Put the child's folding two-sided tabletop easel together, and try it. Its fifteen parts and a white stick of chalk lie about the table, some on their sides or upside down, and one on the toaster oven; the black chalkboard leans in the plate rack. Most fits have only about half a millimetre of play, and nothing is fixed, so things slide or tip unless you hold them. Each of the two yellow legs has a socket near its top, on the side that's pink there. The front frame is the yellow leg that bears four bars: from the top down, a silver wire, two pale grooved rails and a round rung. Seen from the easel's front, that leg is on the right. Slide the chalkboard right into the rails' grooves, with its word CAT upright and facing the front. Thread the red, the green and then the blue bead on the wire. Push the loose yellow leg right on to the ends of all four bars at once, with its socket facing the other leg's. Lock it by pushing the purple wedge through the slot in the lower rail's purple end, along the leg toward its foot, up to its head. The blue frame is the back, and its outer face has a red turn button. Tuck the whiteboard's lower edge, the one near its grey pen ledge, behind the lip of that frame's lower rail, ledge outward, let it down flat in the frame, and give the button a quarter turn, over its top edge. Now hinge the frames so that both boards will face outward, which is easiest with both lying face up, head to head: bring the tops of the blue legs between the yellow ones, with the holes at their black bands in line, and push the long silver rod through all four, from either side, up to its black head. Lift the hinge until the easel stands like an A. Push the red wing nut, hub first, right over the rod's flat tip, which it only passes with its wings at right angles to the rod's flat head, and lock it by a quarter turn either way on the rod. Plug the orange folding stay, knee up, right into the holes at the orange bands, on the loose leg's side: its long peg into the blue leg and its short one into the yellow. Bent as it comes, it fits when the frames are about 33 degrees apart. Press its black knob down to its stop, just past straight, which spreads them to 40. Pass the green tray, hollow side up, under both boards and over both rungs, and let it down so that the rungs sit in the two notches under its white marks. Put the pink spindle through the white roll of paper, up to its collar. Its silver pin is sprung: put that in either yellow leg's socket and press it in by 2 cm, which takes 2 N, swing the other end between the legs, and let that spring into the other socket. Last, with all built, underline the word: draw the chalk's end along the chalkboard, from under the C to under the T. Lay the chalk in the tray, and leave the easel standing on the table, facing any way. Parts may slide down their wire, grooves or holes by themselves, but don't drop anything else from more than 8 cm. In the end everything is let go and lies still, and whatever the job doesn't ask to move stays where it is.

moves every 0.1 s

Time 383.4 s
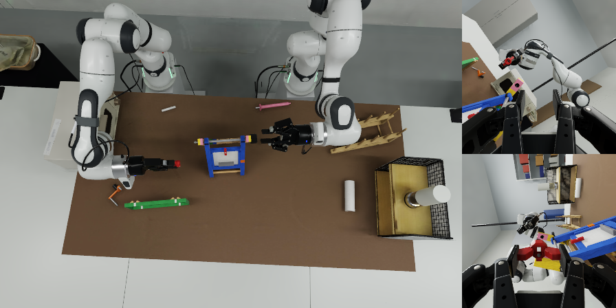C575 R448783319600497504502600507056e390736424 L526762339401492492503415553040e592723455

R495525537495498502490 L522514526516500499500
R498525546495498502490 L526518527517500499500
R498518541496499502490 L521514521514500499500
R501514545497500502490 L522517518515500499500
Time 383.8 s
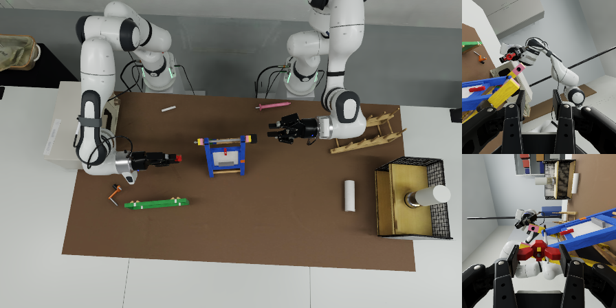C575 R448790326600497506502600503056e390735425 L533767346401494492502409542040e593723460

R503512548498500503490 L523521517516500499500
R506513553498500503490 L526526517518500499500
R504509543499500503490 L520519511514500500500
R511506533499500503490 L516523508515500500500
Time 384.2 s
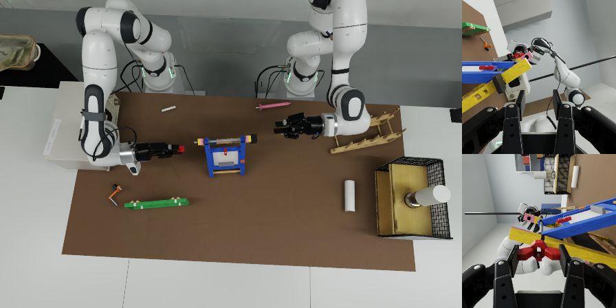C575 R450794337600497507503600501056e391732431 L540776352400496491502404527040e593723462

R517504524499501503490 L512529506517501499500
R521504518499501503490 L510532505517501499500
R517503513500501503490 L497532497516501499500
R511502509500502503490 L486530491514501500500
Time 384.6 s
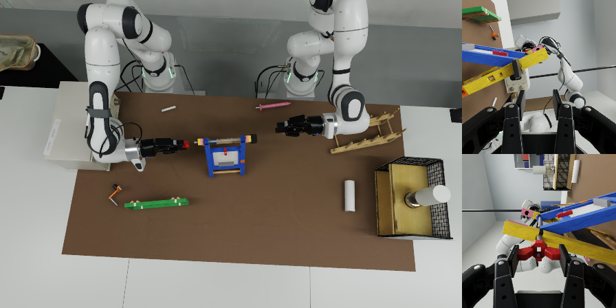C575 R454794341600498509502600500056e393730434 L542785355400498491501401512040e594723460

R505501505500503503490 L478527487511501500500
R502501504500503502490 L475524484509500499500
R501500504500503502490 L480516482507499499500
R501501504500503502490 L481510480505498499500
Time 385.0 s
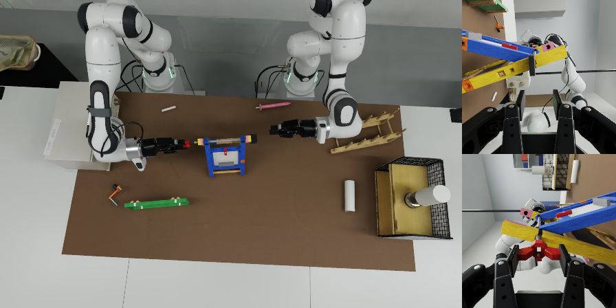C575 R455795342600499508501600500056e393730435 L537792355400499494501400504040e594723456

R501500504 L483506479504498499500
R501499503 L483504478503498499500
R501499502 L483503478502498500500
L484503478502497500500
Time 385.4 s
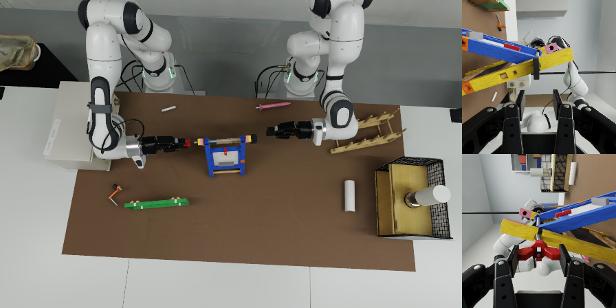C575 R455794343600500507500600500056e394728437 L534794354400499494500400502040e594723454

L485503478502497500500
L485503479502497500500
L485503479502498499500
L487502480
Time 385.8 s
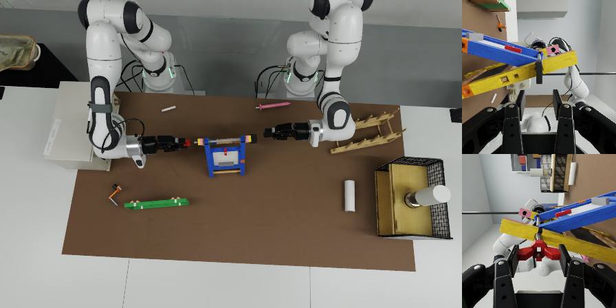C575 R455794343600500506500600500056e394728438 L532795353400500494500400501040e593723453

L490501481
L492500482502497500500
L493499482502497500500
L494499486
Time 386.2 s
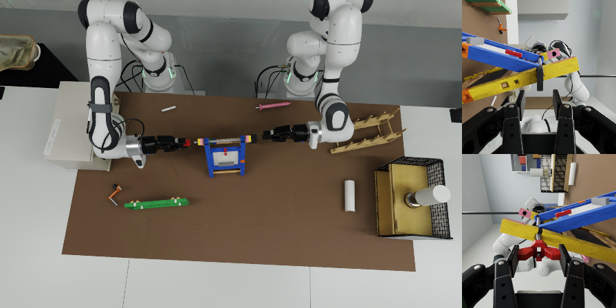C575 R455794343600500506500600500056e394728438 L531795351400500493500400500040e593724452

L496500491
L498500495
L500500498
hold
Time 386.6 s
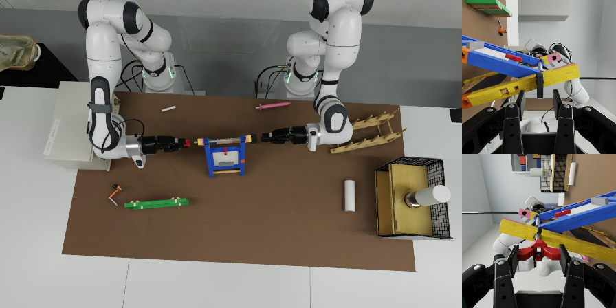C575 R455795343600500506500600500056e394728437 L529795348400500492500400499040e593724450

hold
hold
hold
hold
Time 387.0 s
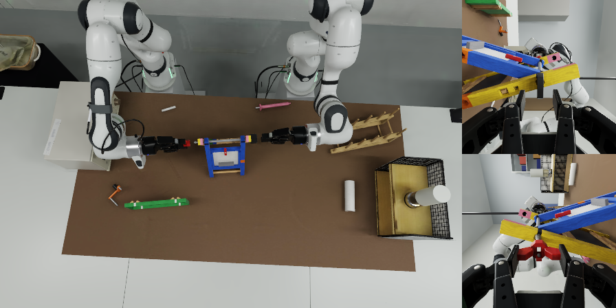C575 R455795342600500506500600500056e394728437 L529795348400500492500400499040e593724450

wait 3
L493499500
L486499499
L484500499
L483500500499501500488
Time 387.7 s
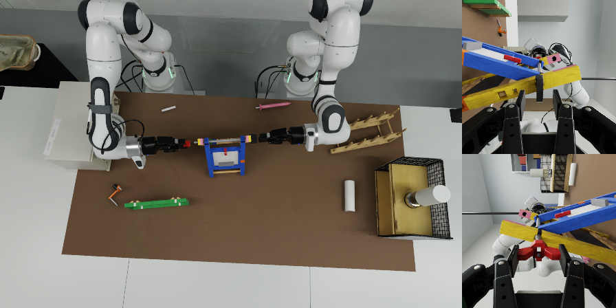C575 R455795342600500506500600500056e394728437 L527795348400500492500400499040e593724450

L485500499499501500488
L487500498499501500488
L491501498
L491501498
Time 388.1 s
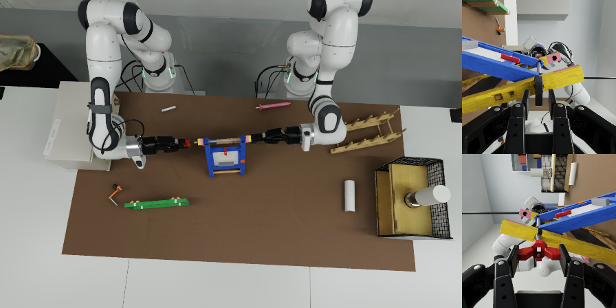C575 R455794342600500507500600500056e394728437 L523794348400499492501400500028e592724450

L491501497
L489501497
L489502497
L492502497
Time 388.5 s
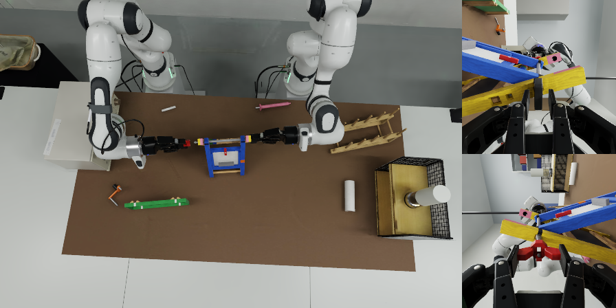C575 R455794342600500507500600500056e394728437 L520794348400500493500400500028e592724450

L495502497
L497502497
L498502497
L498502497
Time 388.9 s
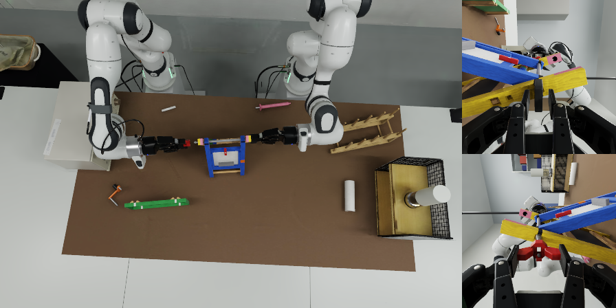C575 R455794342600500507500600500056e394728437 L520794348400500493500400500028e592724449

L498502498
L499501499
hold
hold
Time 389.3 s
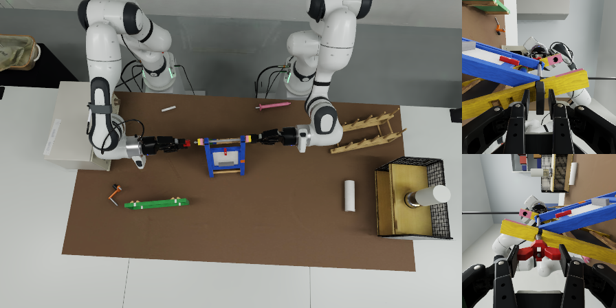C575 R455794342600500507500600500056e394728437 L519795347400500493500400500028e592724448

L501500501500500500472
L500500501500500500472
L501500501500500500473
L501501501500500499489
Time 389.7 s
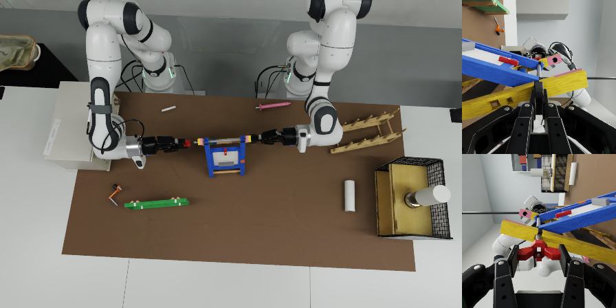C575 R455794342600500507500600500056e394728437 L519794347400499493501400500010e592724448

L501501501500500499490
L501501501500500499490
L501501501500500499490
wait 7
L501501501
L501501502
L501501502
L501501502
L501501501
L501501501
L500501501
hold
hold
hold
R503500501
R506500502
R509500502
R509500502
R508500502
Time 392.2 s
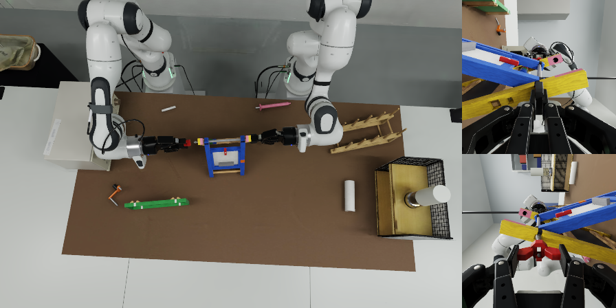C575 R456794343600500507500600500056e394728437 L519795347400500493500400500010e591724449

R507500501
R506500501
R505500500
R504500500
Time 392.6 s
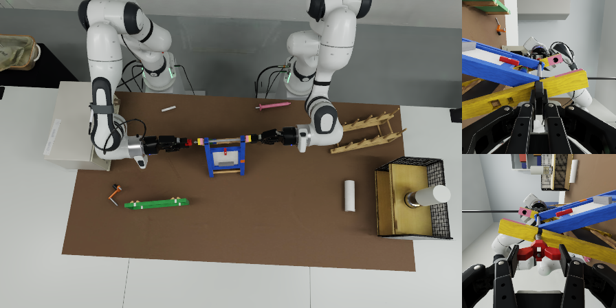C575 R457795343600500508500600500056e394728437 L519795347400500493500400500010e591724449

R502500499
R501499498
R500499498
hold
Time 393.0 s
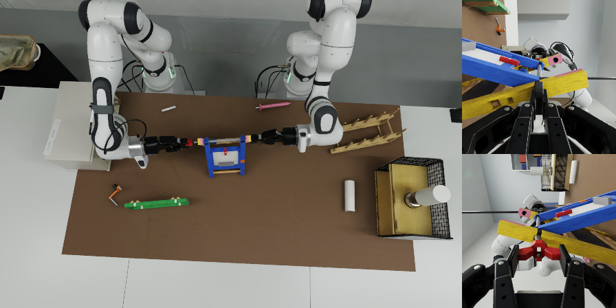C575 R457795343600500507500600501056e394728437 L519795347400500493500400500010e591724449

hold
hold
R503499501
R505499501
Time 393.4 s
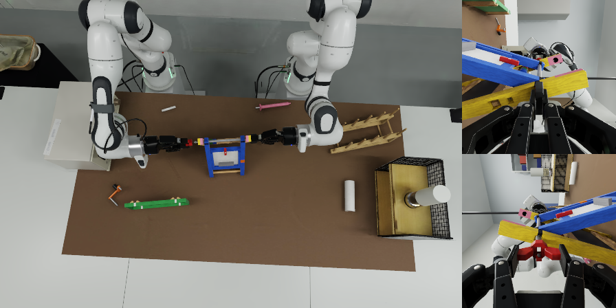C575 R457794343600500506500600500056e394728437 L519795347400500493500400500010e591724449

R507499501
R508500501
R508500501
R507500501
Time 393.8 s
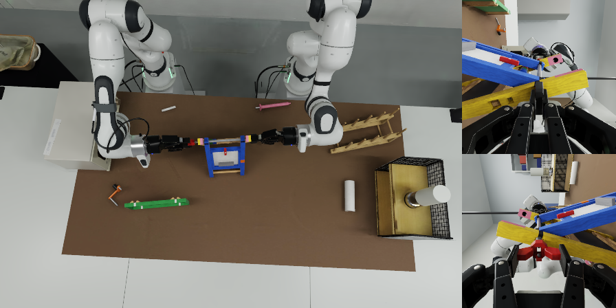C575 R460794343600500507500600500056e395728438 L519795347400500493500400500010e591724449

R504500500
R502500500
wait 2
R503500500 L498501500
R505500500 L497501500
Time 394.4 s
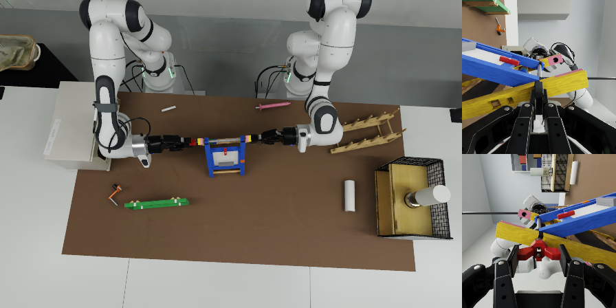C575 R461794343600500506500600500056e395728438 L519795347400500493500400500010e591724449

R508501500 L495501500
R509501501 L493501500
R509501501 L493501500
R508500501 L493501500
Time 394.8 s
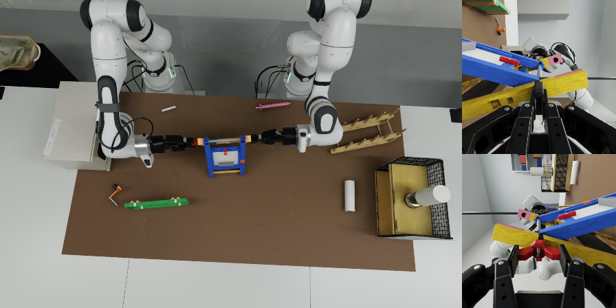C575 R463794344600500506500600500056e396728438 L519795347400500493500400500010e591724449

R508500501 L493501500
R509500501 L493501500
R508500501 L493501500
R507500501 L493501500
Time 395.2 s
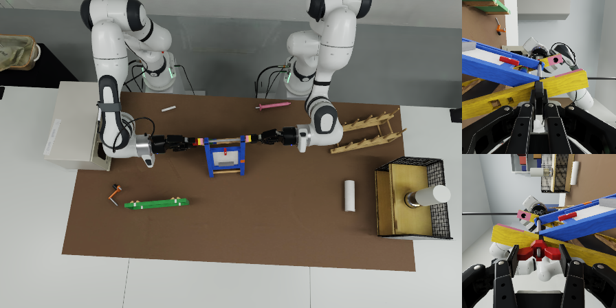C575 R465794343600500506500600500056e396728438 L519795347400500493500400500010e591724449

R505501501 L493501500
R505501501 L493501500
R505501501 L493501500
R505501501 L493501500
R505501501 L493501500
R505501501 L493501500
R505501501 L493501500
R505501501 L493501500
R505501501 L493501500
R505501501 L493501500
R505501501 L493501500
R505501502492500499490 L493501500
R505500502484500499490 L493501500
R505500502477500498490 L493501500
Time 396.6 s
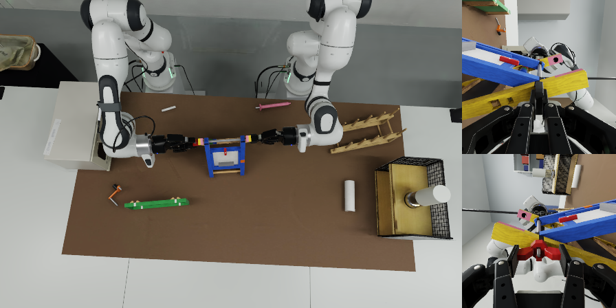C575 R465794343600500505501600491056e396728439 L519795347400500493500400500010e591724449

R505500502474500498490 L493501500
R505500502472500498490 L493501500
R505500502472499499490 L493501500
R505500502472499499490 L493501500
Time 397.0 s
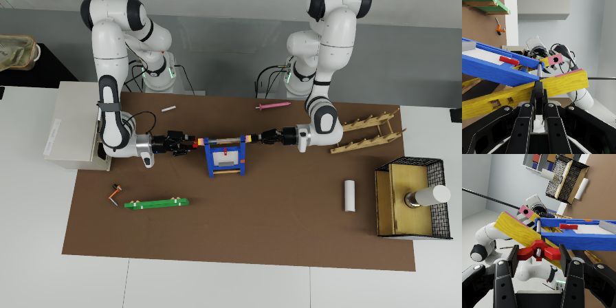C575 R465794343600499505503593464056e396728439 L519795347400500493500400500010e591724449

R505500502472499499490 L493501500
R505500502471499498490 L493501500
R505500502471499498490 L493501500
R505500502471499498490 L493501500
